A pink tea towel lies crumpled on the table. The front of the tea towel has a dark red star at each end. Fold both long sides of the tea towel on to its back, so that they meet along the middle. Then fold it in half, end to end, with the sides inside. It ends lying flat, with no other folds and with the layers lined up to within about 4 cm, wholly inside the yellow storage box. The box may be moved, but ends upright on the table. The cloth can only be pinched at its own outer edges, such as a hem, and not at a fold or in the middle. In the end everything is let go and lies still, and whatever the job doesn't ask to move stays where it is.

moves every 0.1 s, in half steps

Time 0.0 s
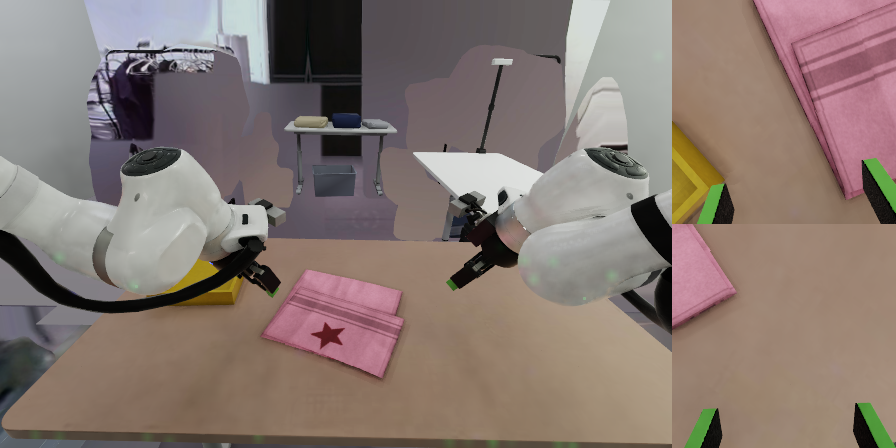C527 R572599384481585549579484559087e619488262 L463602379518588543584509446087e415487260

R494482501498500501460 L504480503498500501460
R488462500496500500460 L508460502497500499460
R477420499492498502460 L517416507495500498460
R470394498488496502460 L522390506492500498461
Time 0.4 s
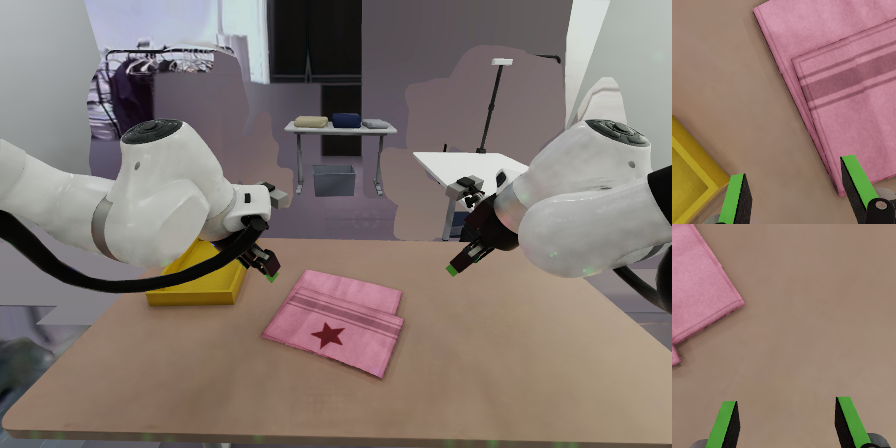C527 R569591384481586547579485559066e620488258 L465594380519589542584508446064e414487256

R462382498486496503470 L525376509490500499471
R464386501485498501479 L524378510491500500481
R464390501488498502487 L526382511491500500490
R463386499486496503500 L526380511490500499500
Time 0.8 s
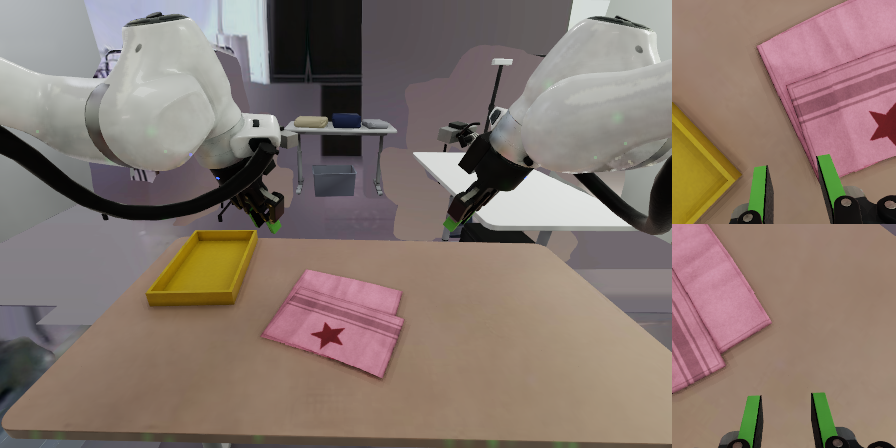C527 R562566385478590538578492562036e623489253 L470568382519591537584505446035e411488250

R465386499486496503500 L525380509490500499500
R466388500485498501500 L524382510490500499500
R473418505489498501500 L519414510493498499500
R480446504494498501500 L514442508
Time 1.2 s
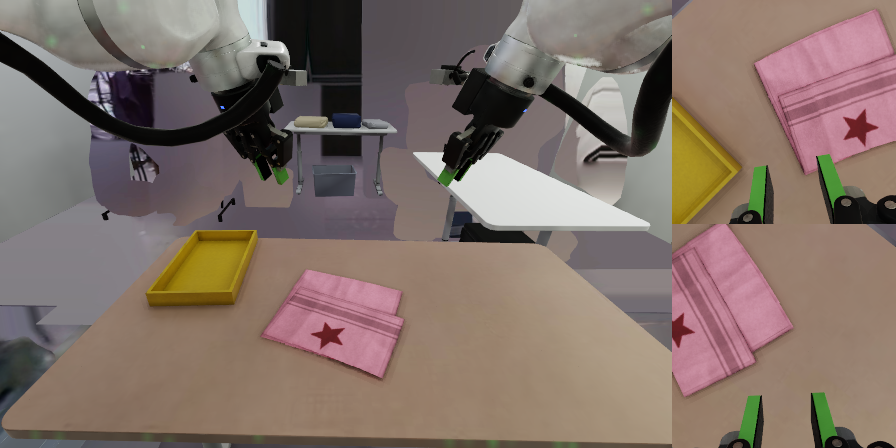C527 R554543384476592530576499565035e622488257 L475543384520593532584500446035e412488253

R494482501 L506482503
R497496499 L502494499
hold
hold
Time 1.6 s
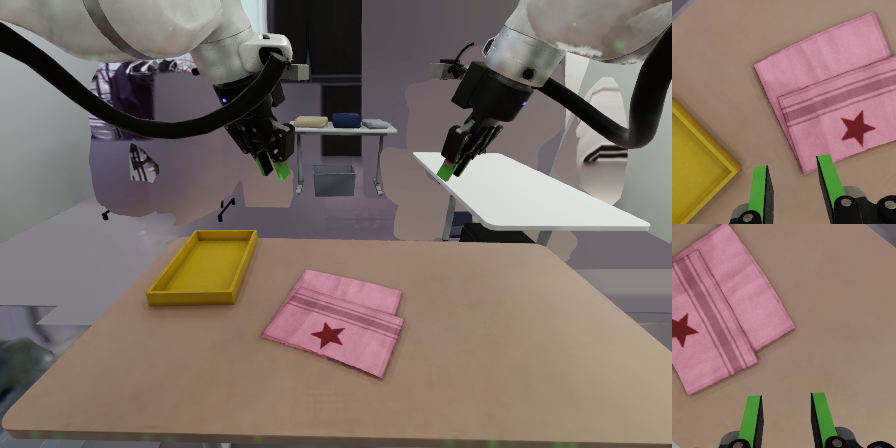C527 R554542384476593529576500565035e622488257 L475542384520593532584500446035e413488254

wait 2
R519500497500496500500 L510518501497488499500
R539500492500492500500 L520534503493474499500
R581500481502484504500 L540574510487450498500
R607498471503478505500 L553598514484430495500
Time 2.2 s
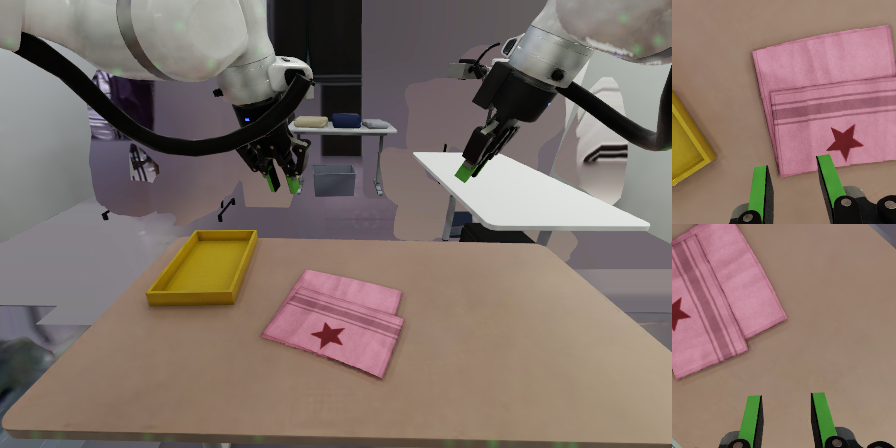C527 R562542384474592528572499569035e624488255 L479549384515594530594496465035e415487256

R624500469501476506500 L563612516482422496500
R621500471502474504500 L562608514482420496500
R615500474502474504500 L559602516482420496500
R619502472503476505500 L560606515481420494500
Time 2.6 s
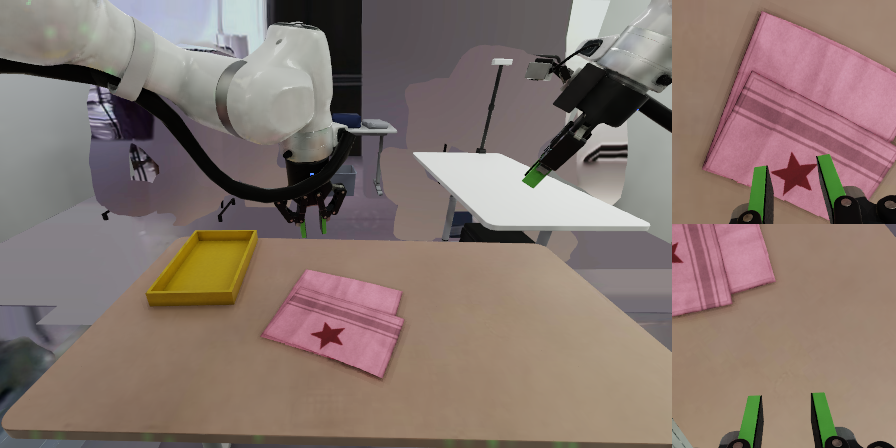C527 R588541378466591524558500581035e633491245 L492573386503598521596491525035e424489273

R620500469503476505500 L560608515481422494500
R619500472503474505500 L560606515481422494500
R617500473502474504500 L561602512480424497500
R616498475502476504500 L561602512480424497500
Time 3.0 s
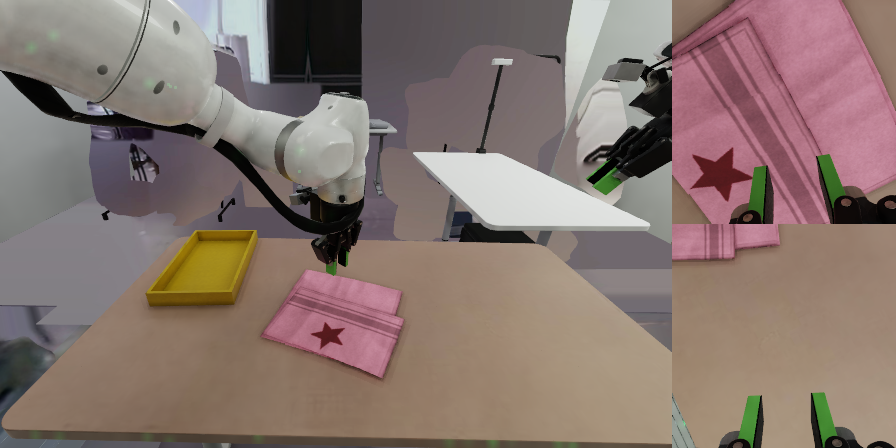C527 R613542373459589520543500590035e639494240 L504596388499600507565495576035e433496293

R584498479501482502500 L545574512487444498500
R555498484501488502500 L530548509492464498500
R519500494500494500500 L511512503496484497500
R508500498
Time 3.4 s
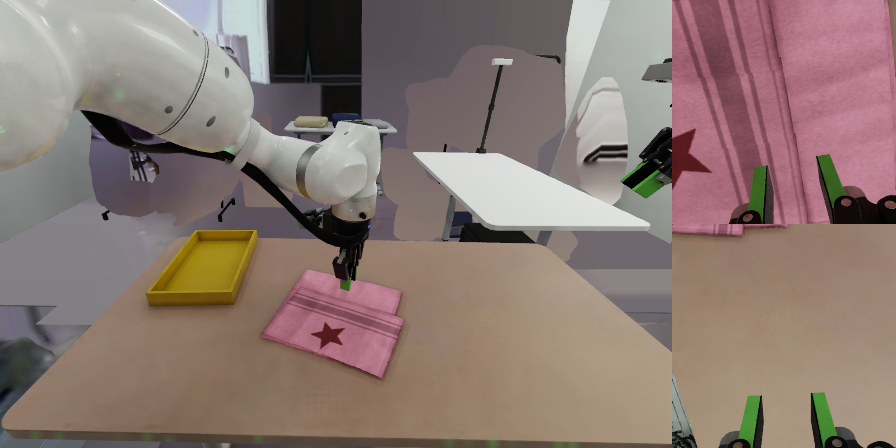C527 R626542370456588516534500594035e642494240 L511608390500600500539500592035e439503302

hold
hold
hold
hold
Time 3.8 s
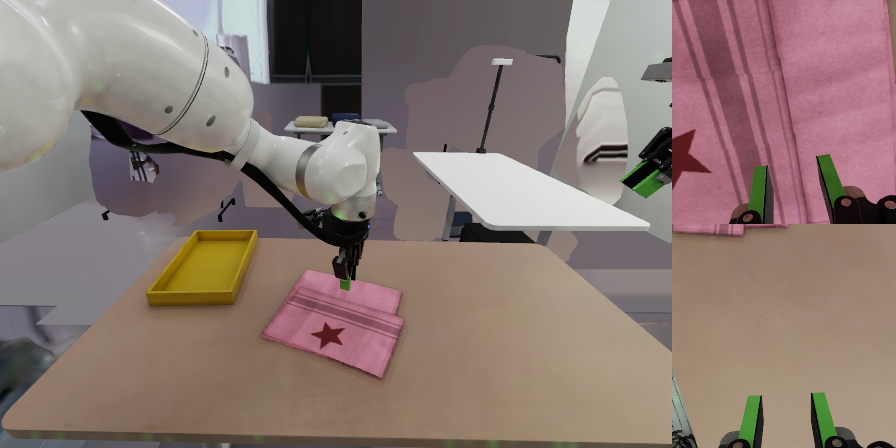C527 R626541370456588516534500594035e642494240 L511608390500600500540500592035e439503303

hold
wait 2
L500514500
L500528500
L500552500
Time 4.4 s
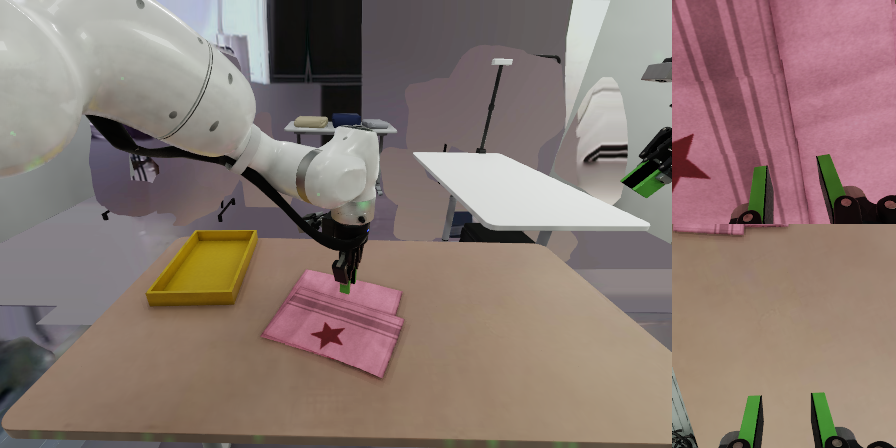C527 R626541369456588516534500594035e642494240 L511612390500600499540501592035e439504304

L501564502
L501550502
L501530502
L498506501503500501464
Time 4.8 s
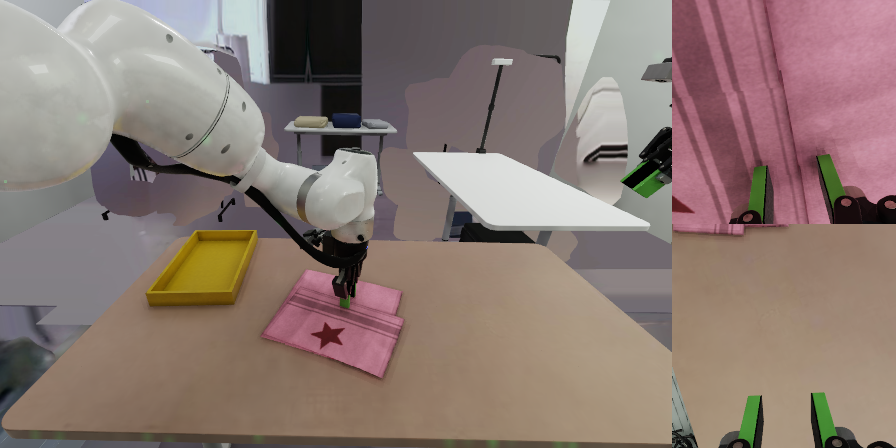C527 R626541369456588516534500594035e642494240 L511621390500600499540501592035e441506306

L498500501503500501464
L500500500500498500468
L499498498500498500477
L500500500500500500487
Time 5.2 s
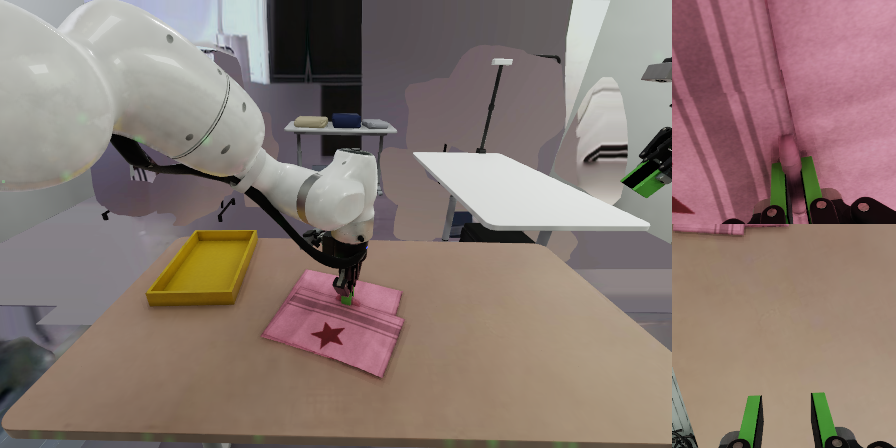C527 R626541369456588516534500594035e642494240 L511621390500600499539501592012e441506306

L500500500500500500488
L500500500500500500488
L500500500500500500488
hold
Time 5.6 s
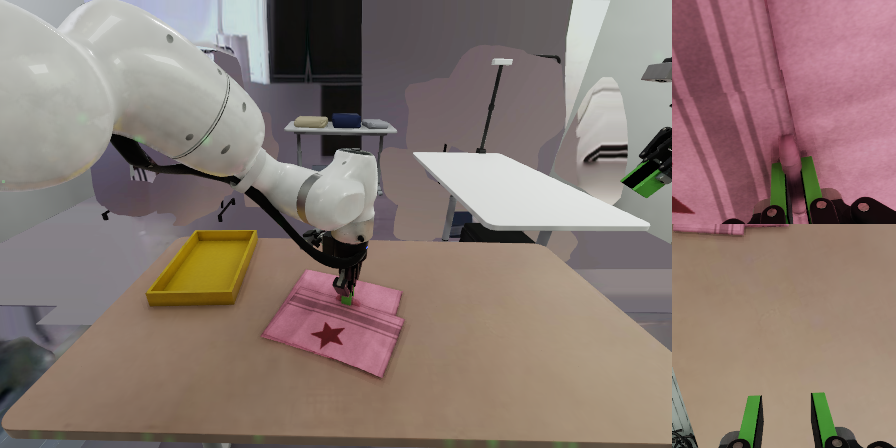C527 R626541369456588516534500594035e642494240 L511621390500600499540501592012e441506306

hold
hold
hold
L503478496500504500490
L505458493500508500490
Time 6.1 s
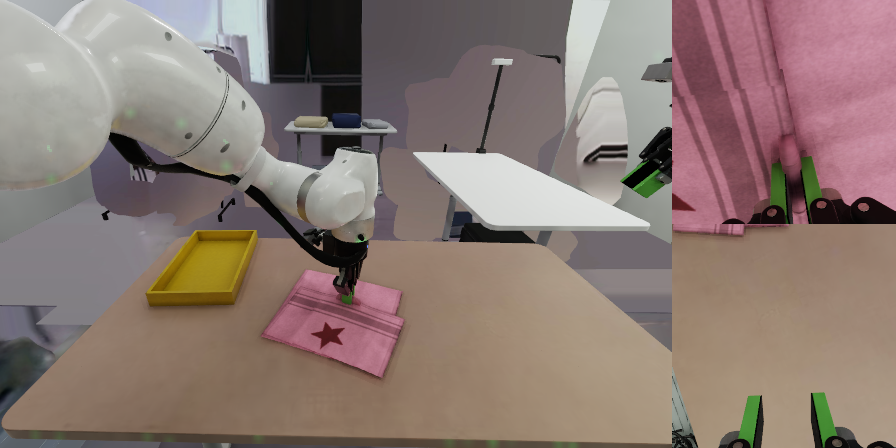C527 R626541369456588516534500594035e642494240 L512618390500600500541500591012e440505305

L514412483500516500490
L520386478500520500490
L522370474498522501490
L521374475498524501490
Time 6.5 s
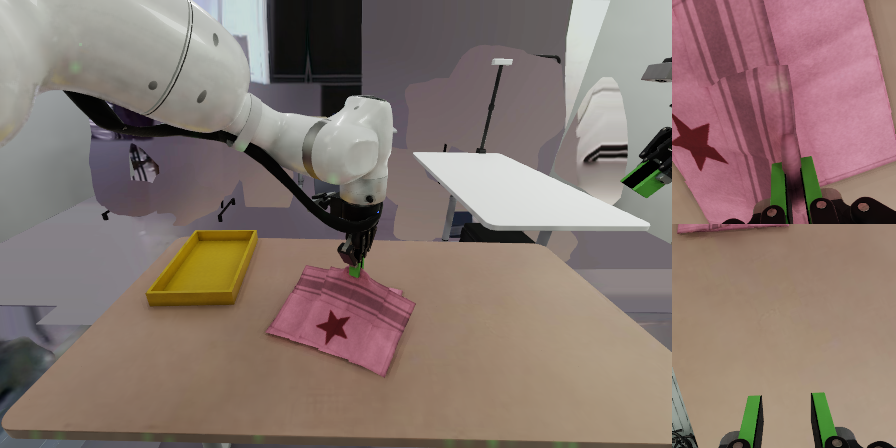C527 R626541369456588516534500594035e642494240 L515598386500600501553500585012e438500298

L524378478497524499490
L524376478497524499490
L531376474499526498490
L540378474501526497490
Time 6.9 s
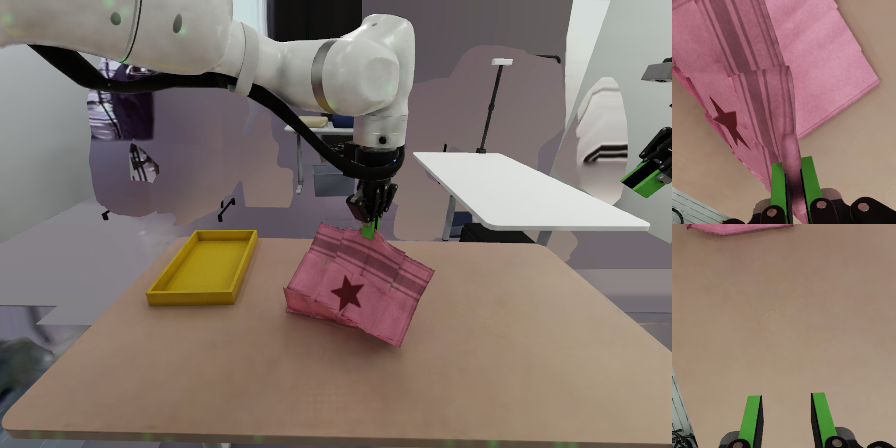C527 R626541369456588516534500594035e642494240 L522568381501600501569499572012e438497293

L551384472503534489490
L558386473507544483490
L564392475508546477490
L568396470509544479490
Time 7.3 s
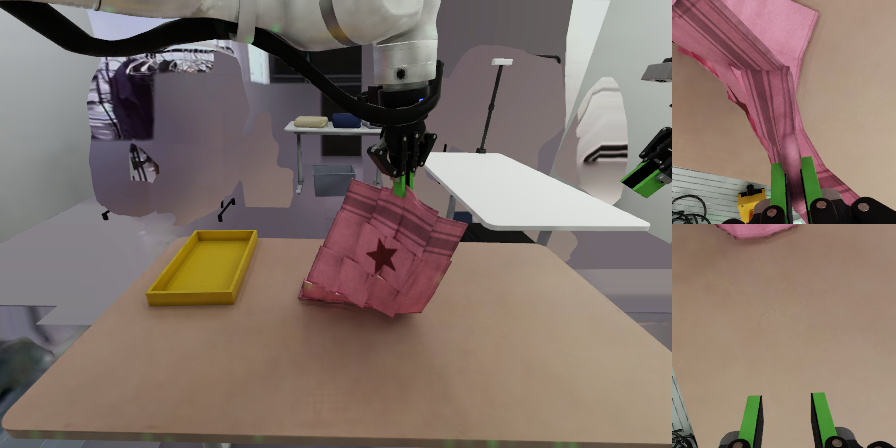C527 R626541369456588516534500594035e642494240 L535544375515599505587485547012e439497291

L573398472509544479490
L573398472509546479490
L581406477507542476490
L586414483507540476490
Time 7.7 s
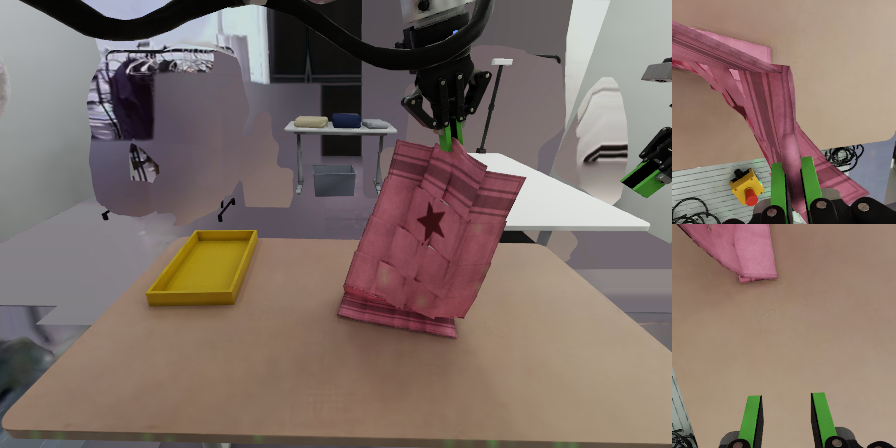C527 R626541369456588516534500594035e642494240 L548525370530595506593469519012e441498292

L589434488504526470490
L585448493501512465490
L582460496500508462490
L584466495501508463490
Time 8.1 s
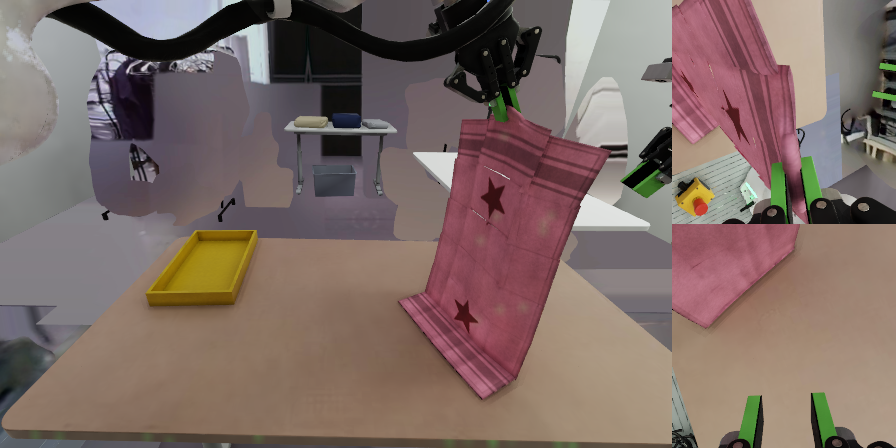C527 R626541369456588516534500594035e642494240 L566513369553585503585447506012e445501295

L587468496501508463490
L589468500503508464490
L565476499502506474490
L544482497501504481490
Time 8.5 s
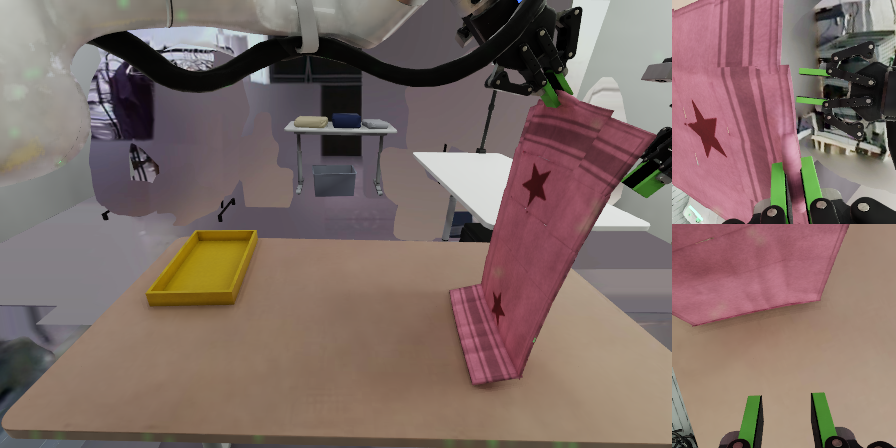C527 R626541369456588516534500594035e642494240 L584506368572569501569428501012e447503298

L516488500500504491490
L504496500
hold
hold
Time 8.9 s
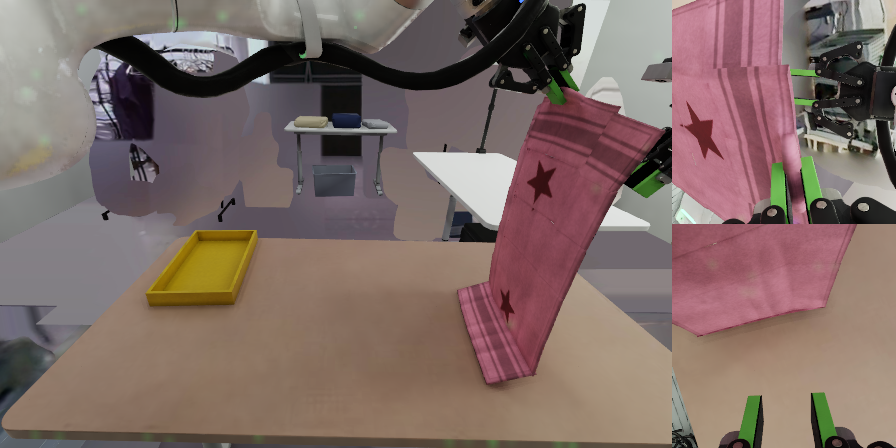C527 R626541369456588516534500594035e642494240 L585506368574567500567426501012e448504298

hold
hold
hold
hold
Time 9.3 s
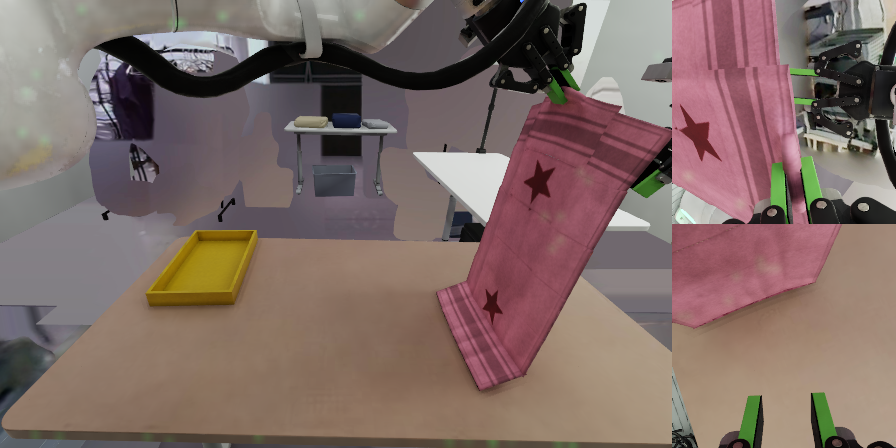C527 R626541369456588516534500594035e642494240 L585506368574567500567426500012e448504298

hold
hold
hold
hold
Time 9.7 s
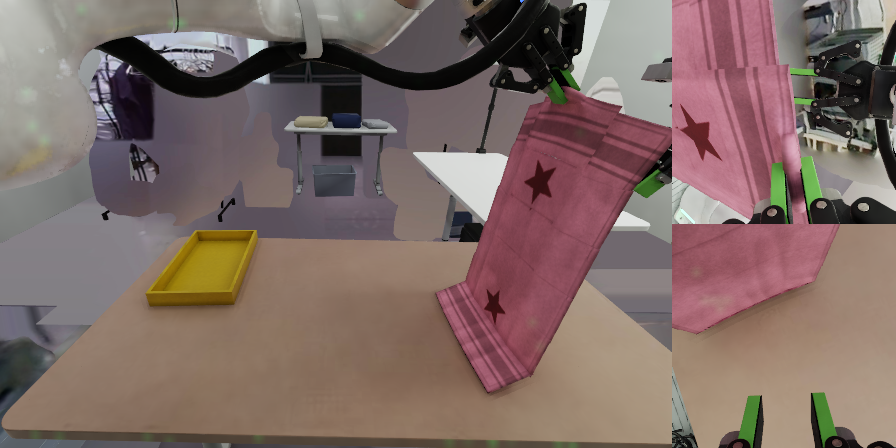C527 R626541369456588516534500594035e642494240 L585505368574567500567426500012e448504298

hold
hold
hold
hold
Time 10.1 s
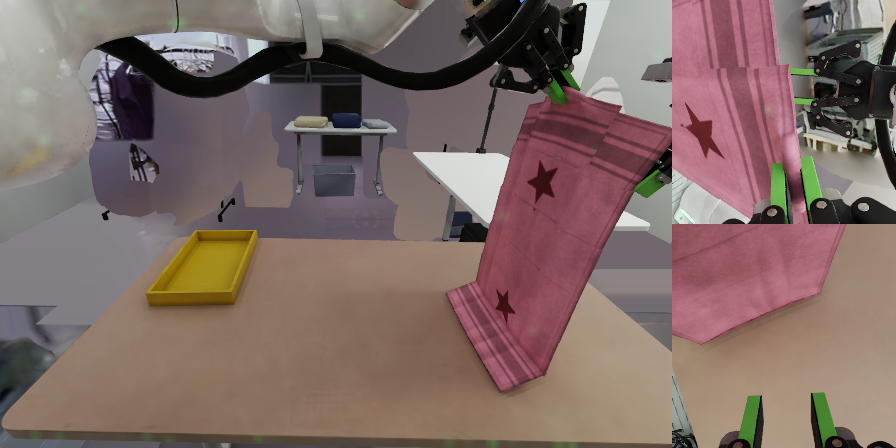C527 R626541369456588516534500594035e642494240 L585506368574567500567426500012e448504298

hold
hold
hold
hold
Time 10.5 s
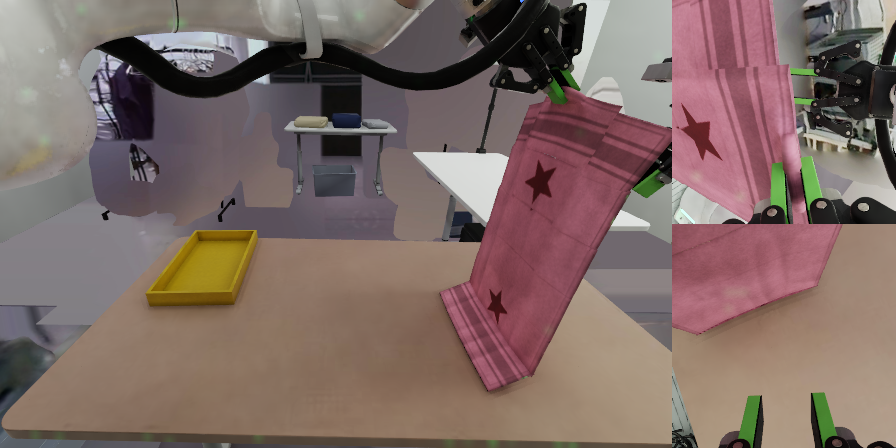C527 R626541369456588516534500594035e642494240 L585506368574567500567426500012e448504298

hold
hold
hold
hold
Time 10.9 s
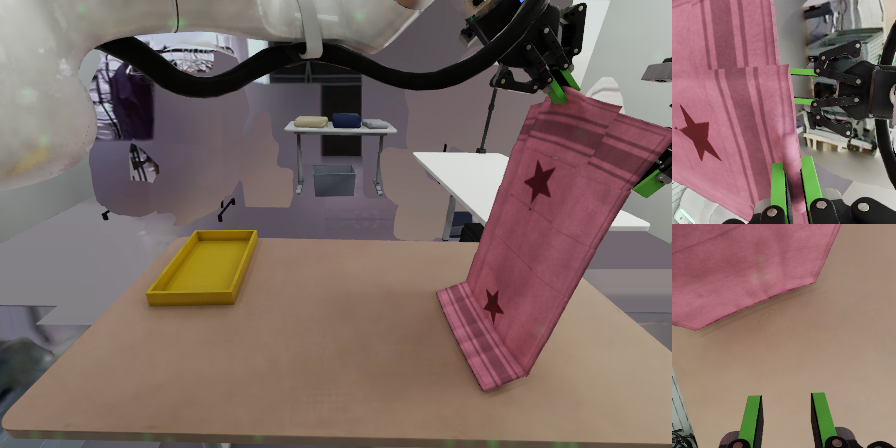C527 R626541369456588516534500594035e642494240 L585506368574567500567426500012e448504298

hold
hold
hold
hold
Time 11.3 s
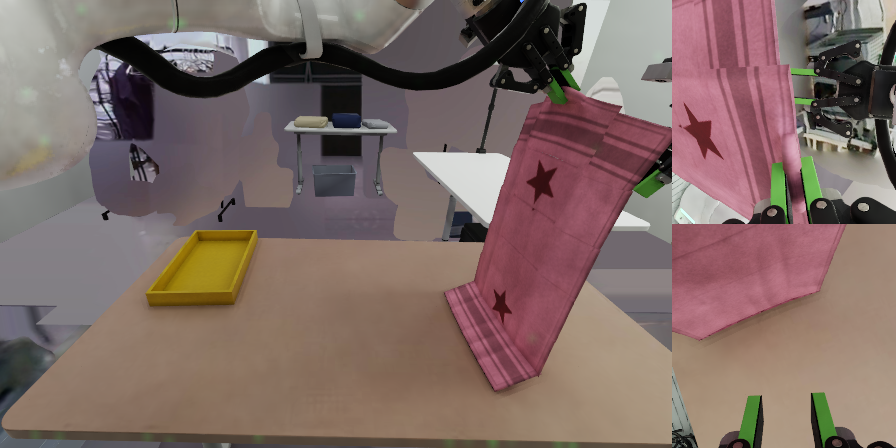C527 R626541369456588516534500594035e642494240 L585506368574567500567426500012e448504298

hold
hold
hold
hold
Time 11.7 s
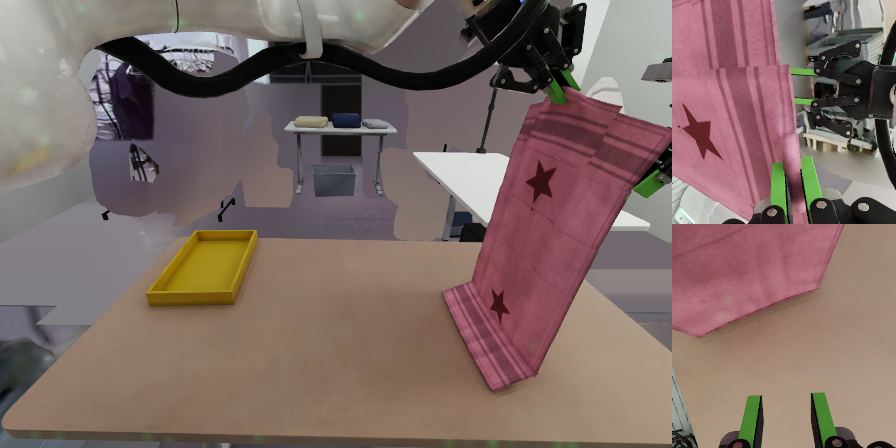C527 R626541369456588516534500594035e642494240 L585506368574567500567426500012e448504298

hold
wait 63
L496484500501500497490
L491470500500500496490
L477442499500500488490
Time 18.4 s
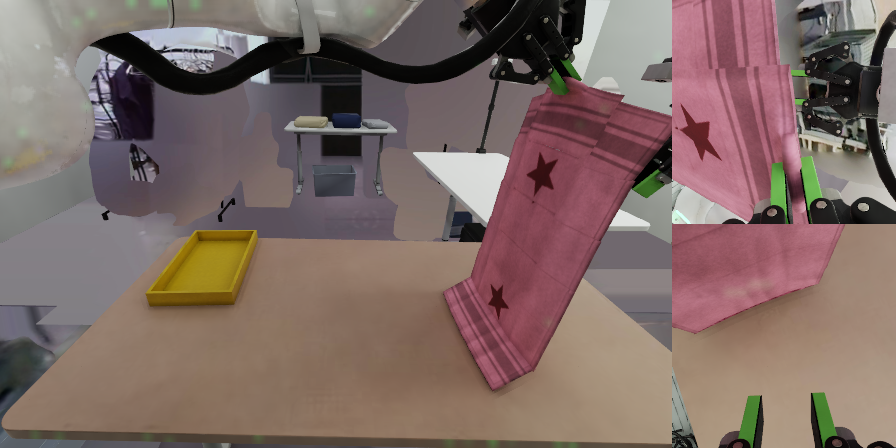C527 R626541369456588516534500594035e642494240 L584501368576565500565424500012e447503298

L466426496500500487490
L444440497500498496490
L432466496499500507490
L431502499499500519490
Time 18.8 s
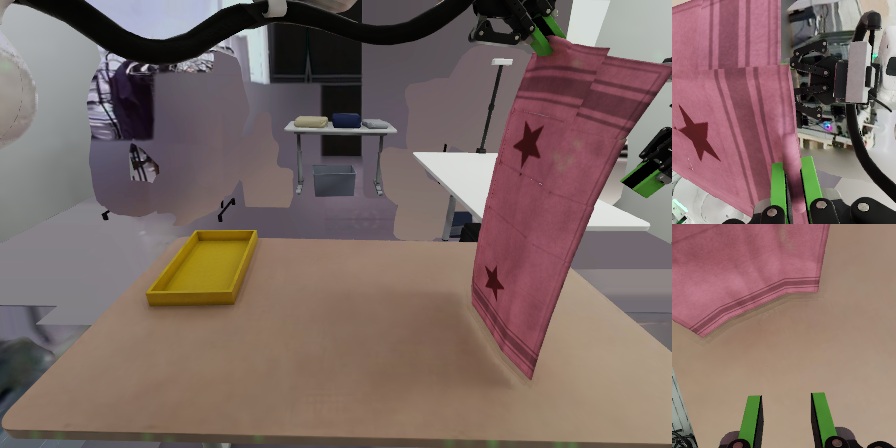C527 R626541369456588516534500594035e642494240 L573490368576565500565424500012e441499295

L432524501501500527490
L440540498500500530490
L443540499500498530490
L444546501500498530490
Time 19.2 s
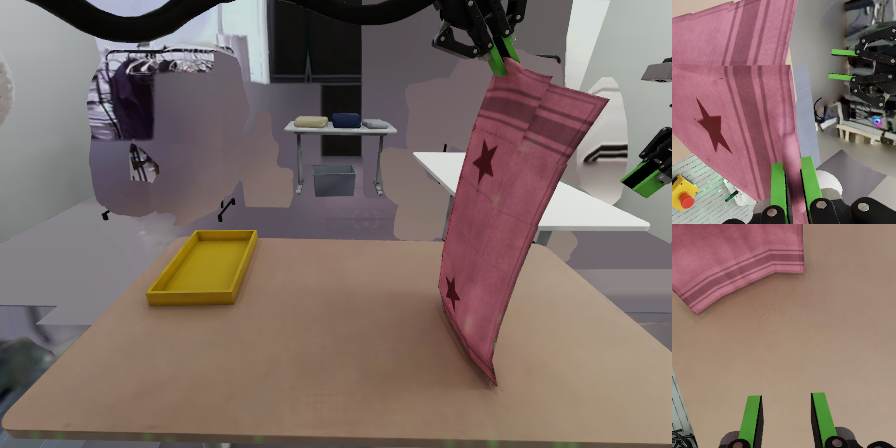C527 R626541369456588516534500594035e642494240 L560498368561579500579439500012e440498294

L447546499500498530490
L463534499500500521490
L475522500500500513490
L489510501
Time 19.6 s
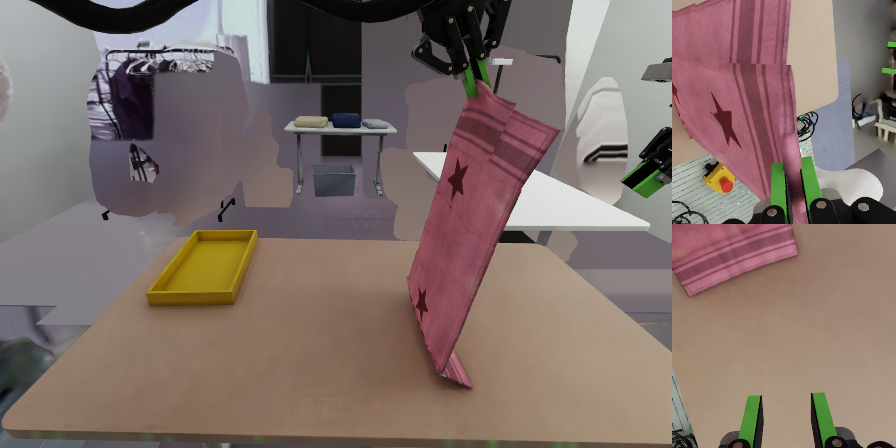C527 R626541369456588516534500594035e642494240 L553505367550586499586450500012e440498294

L496504502
hold
hold
hold
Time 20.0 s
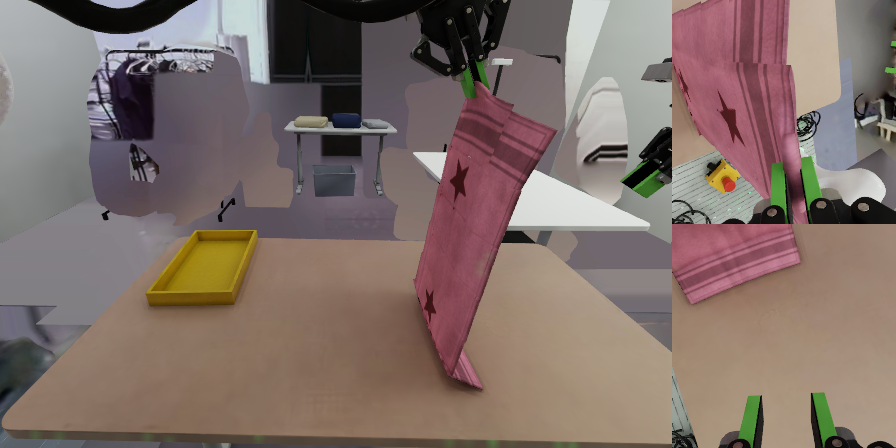C527 R626541369456588516534500594035e642494240 L553505368550587499587450500012e440498294

hold
hold
hold
hold
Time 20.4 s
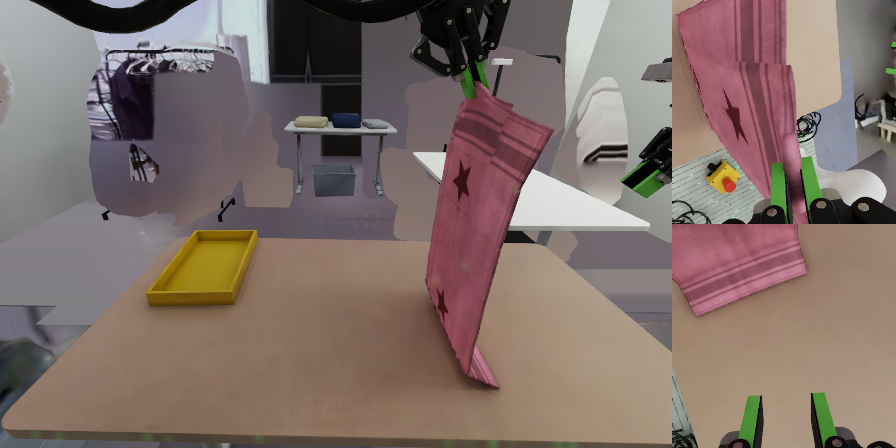C527 R626541369456588516534500594035e642494240 L553505368550587500587450500012e440498294

hold
hold
hold
hold
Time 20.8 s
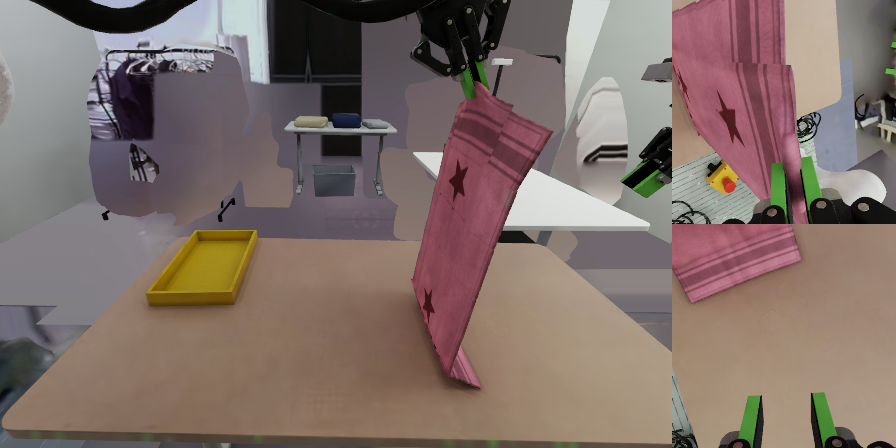C527 R626541369456588516534500594035e642494240 L553505368550587500587450500012e440498294

hold
hold
hold
hold
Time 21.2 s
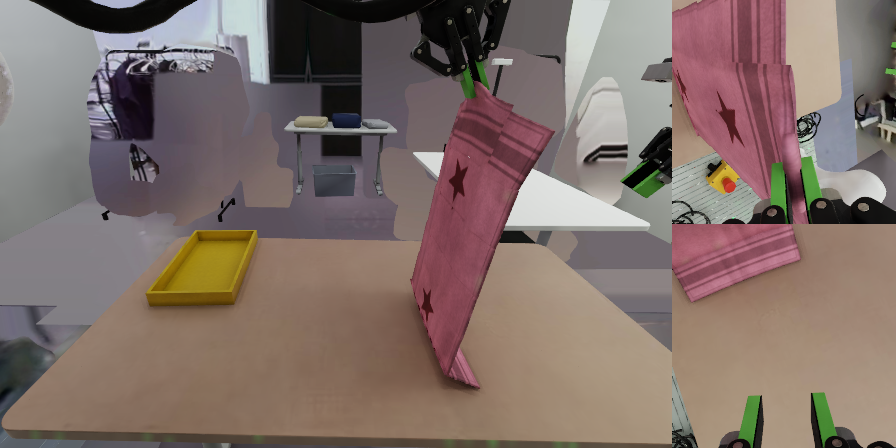C527 R626541369456588516534500594035e642494240 L553505368550587500587450500012e440498294

hold
hold
hold
hold
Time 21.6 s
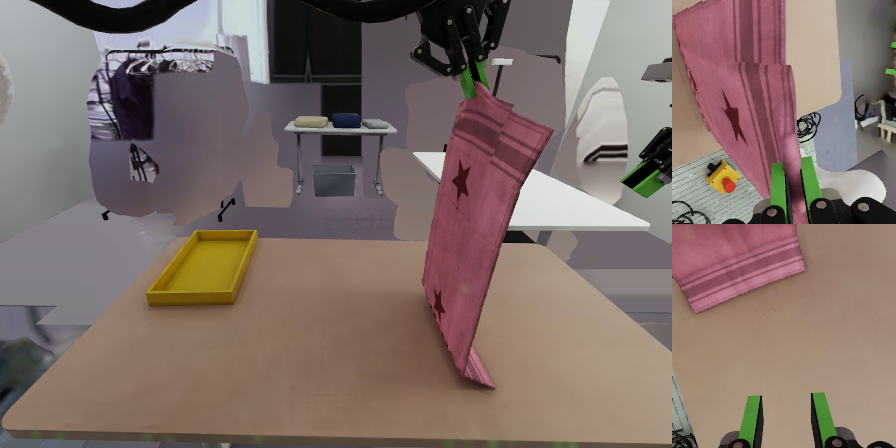C527 R626541369456588516534500594035e642494240 L553505368550587500587450500012e440498294

hold
hold
hold
hold
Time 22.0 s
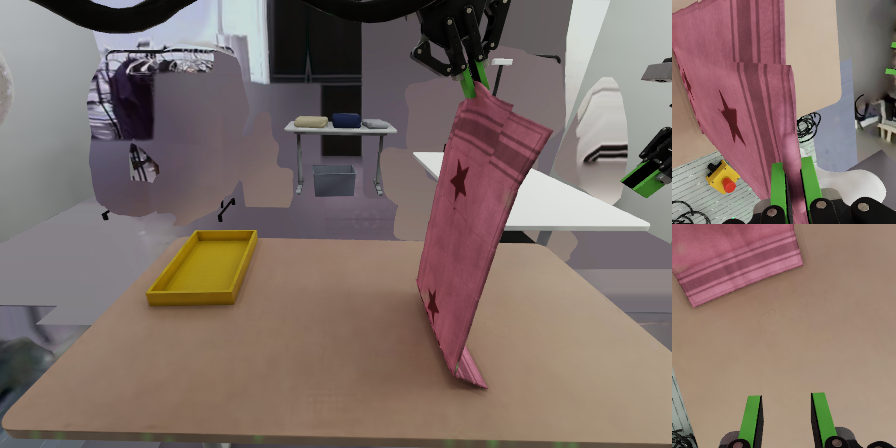C527 R626541369456588516534500594035e642494240 L553505368550587500587450500012e440498294

hold
hold
hold
hold
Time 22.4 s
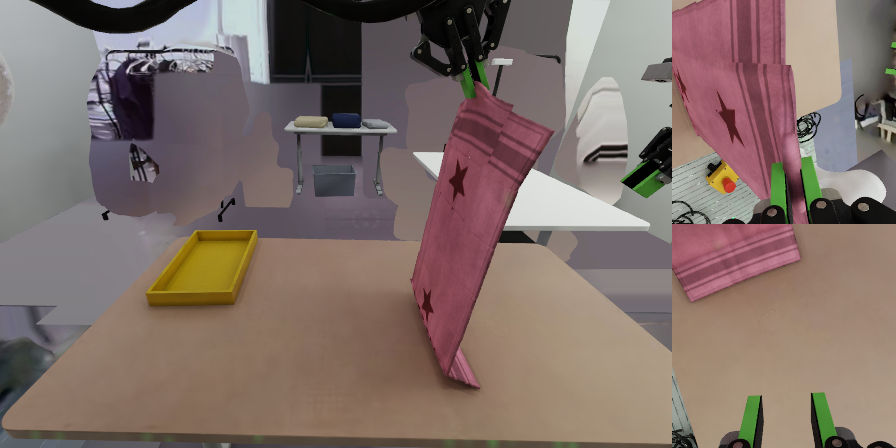C527 R626541369456588516534500594035e642494240 L553505368550587500587450500012e440498294

hold
hold
hold
hold
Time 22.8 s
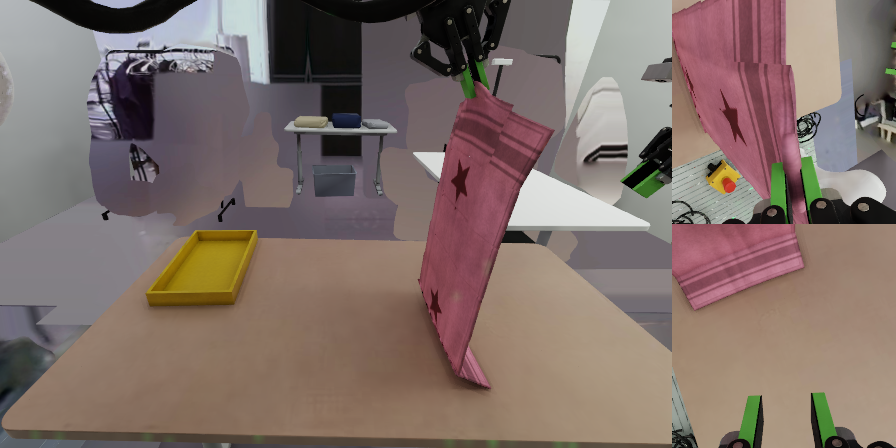C527 R626541369456588516534500594035e642494240 L553505368550587500587450500012e440498294

hold
hold
hold
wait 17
L488508500500500504490
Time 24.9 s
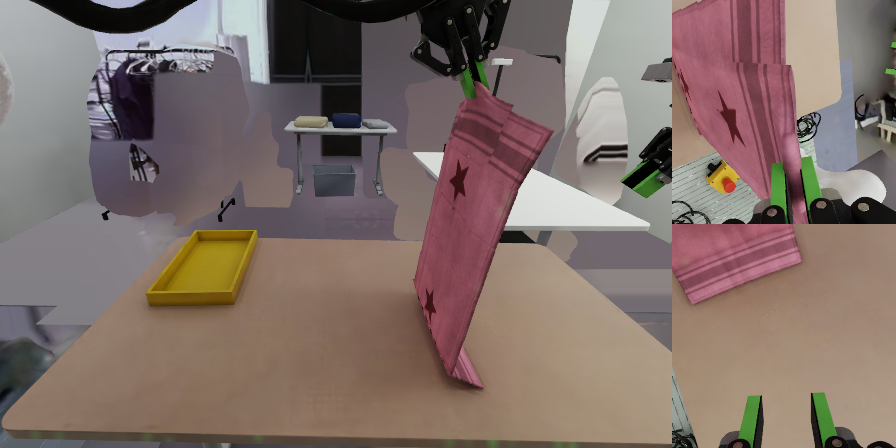C527 R626541369456588516534500594035e642494240 L552505368549587500587451500012e440498294

L478518501501500511490
L455536502501500522490
L442546502500500530490
L432558501499500523490
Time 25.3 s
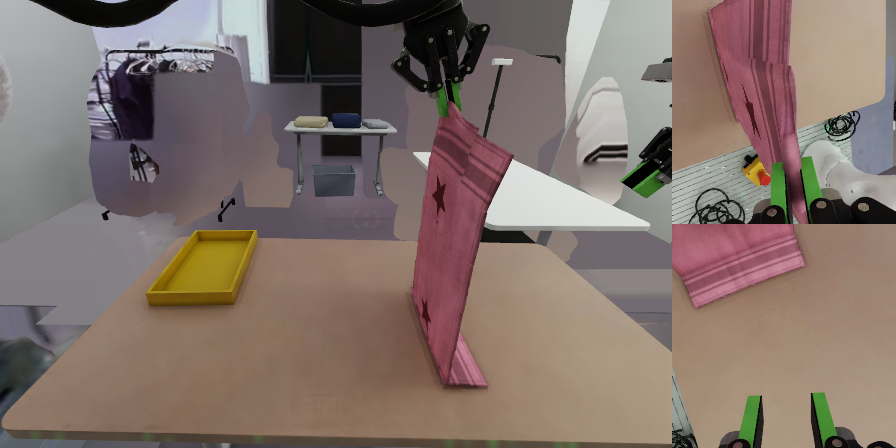C527 R626541369456588516534500594035e642494240 L543513368535594500594465500012e439497292

L430564501500500513490
L418578499500500500490
L415584494500500488490
L413590495500500484490
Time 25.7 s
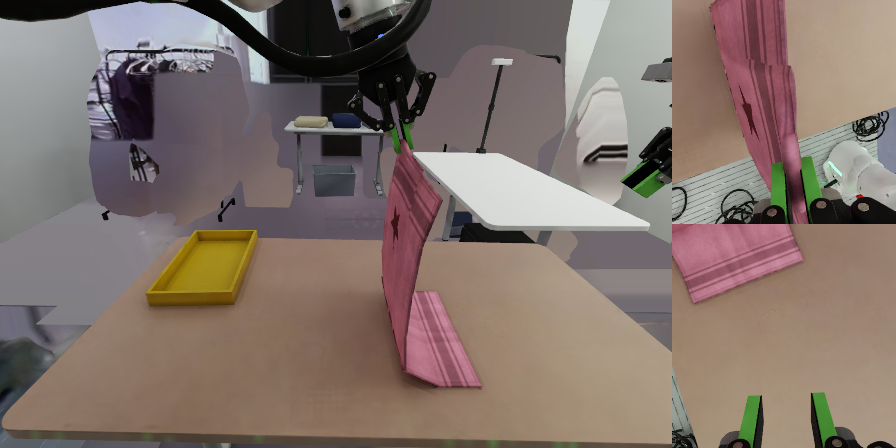C527 R626541369456588516534500594035e642494240 L529526369535594500594465500012e430491280

L413592495501500486490
L419586494500500487490
L417586495500500487490
L416586496501500486490
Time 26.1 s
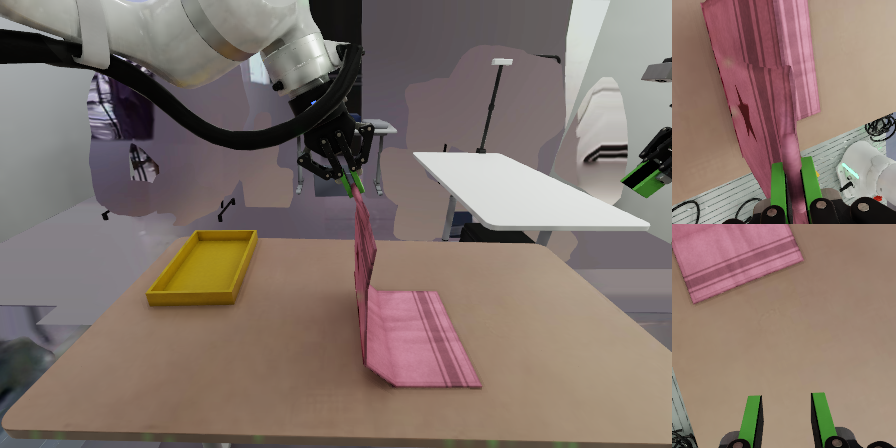C527 R626541369456588516534500594035e642494240 L509546369544590500590456501012e422488264

L416586496501500486490
L416586496501500486490
L416586496501500486490
L416586496501500486490
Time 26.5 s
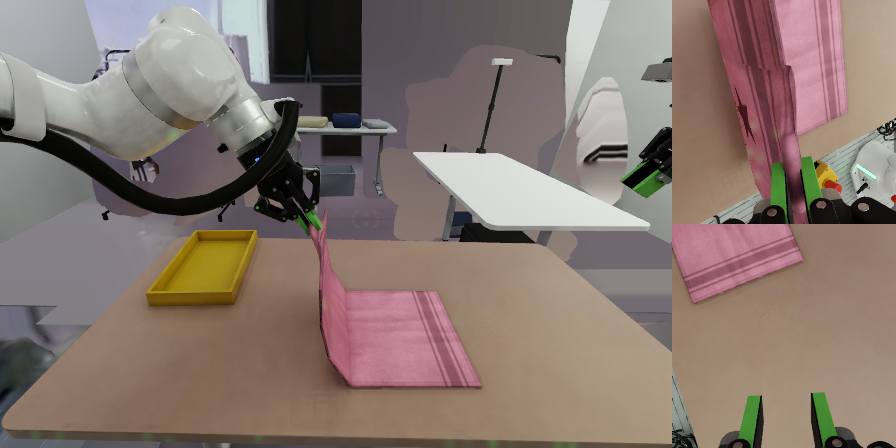C527 R626541369456588516534500594035e642494240 L491564369553585500585447501012e418487257

L417584495501500486490
L418584497501500486490
L418584497501500486490
L423586496500500488490
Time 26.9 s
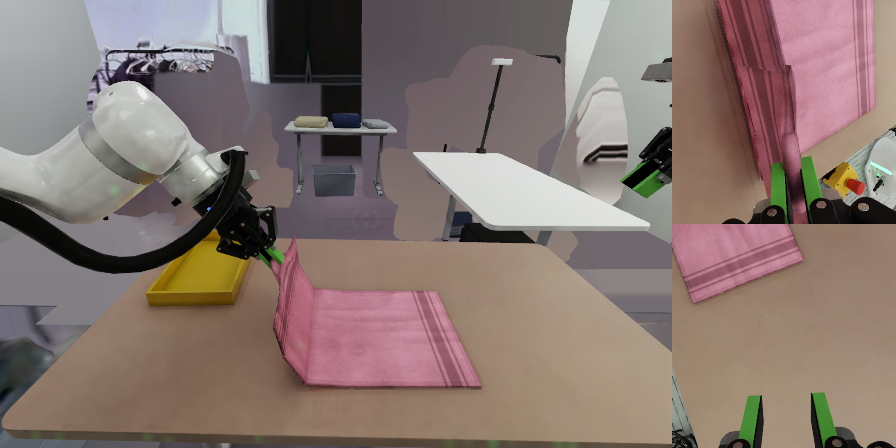C527 R626541369456588516534500594035e642494240 L474582368561580500580439501012e415487257

L431586499500500488490
L436588500500500491490
L436588499500500491490
L442586498501500493490
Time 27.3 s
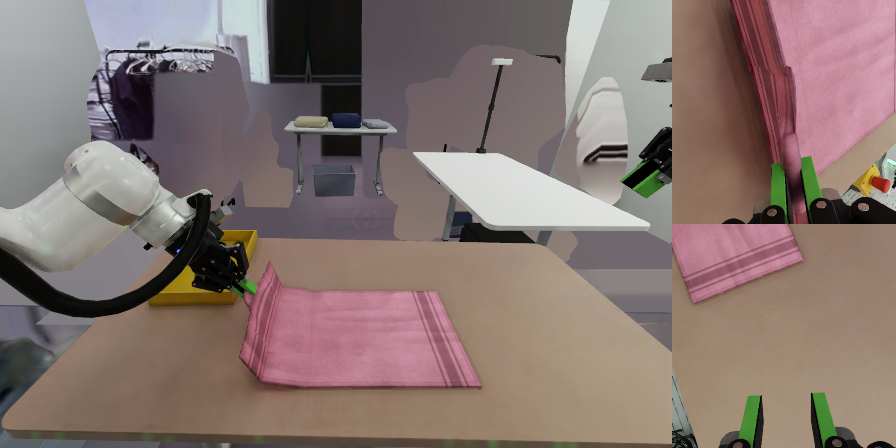C527 R626541369456588516534500594035e642494240 L460600368565576500576435501012e414487266

L447582499502500495490
L463560499
L478538501
L493512499
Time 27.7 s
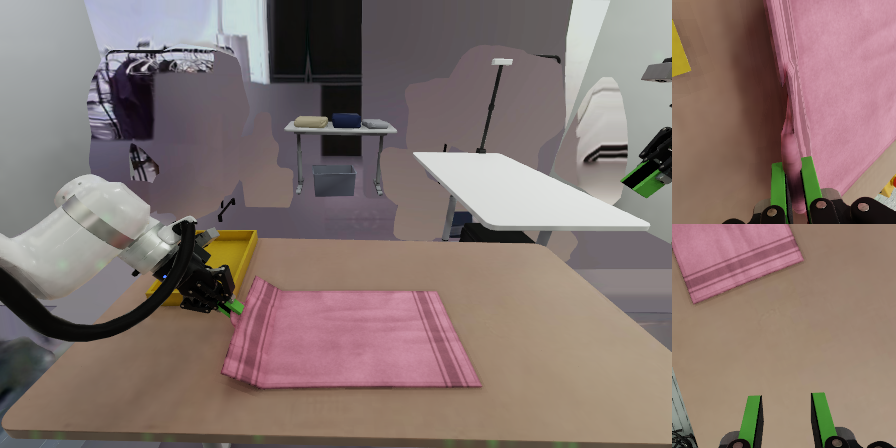C527 R626541369456588516534500594035e642494240 L453611368566575500575434500012e414488274

L497506499
hold
hold
L499502498499500498524
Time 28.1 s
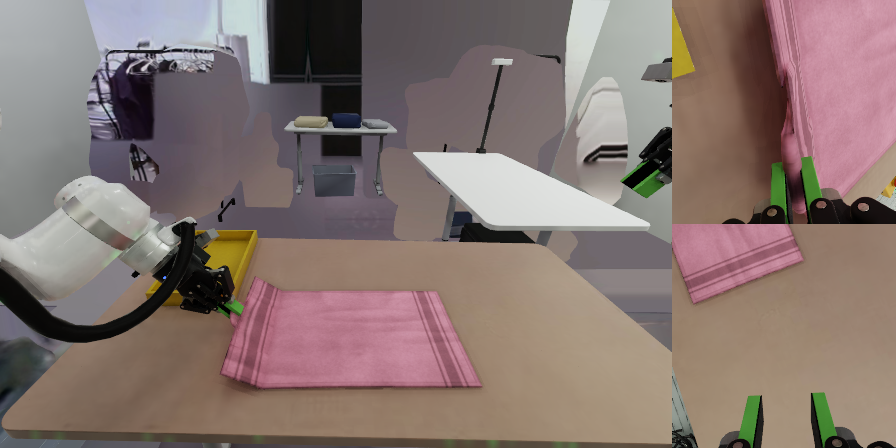C527 R626541369456588516534500594035e642494240 L453612368566575500575434500012e414488274

L499502498499500498524
L499500498500500500524
L500498500502500499515
L502498499500500500506
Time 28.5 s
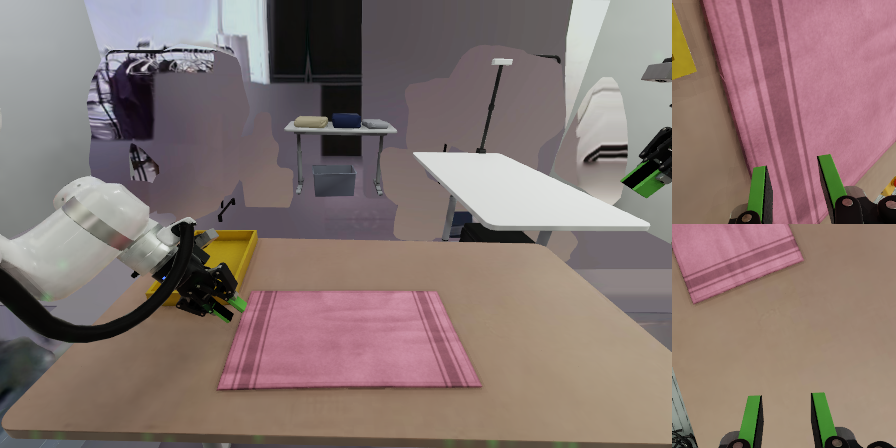C527 R626541369456588516534500594035e642494240 L453612368567574500574433500036e414488274

hold
hold
hold
hold
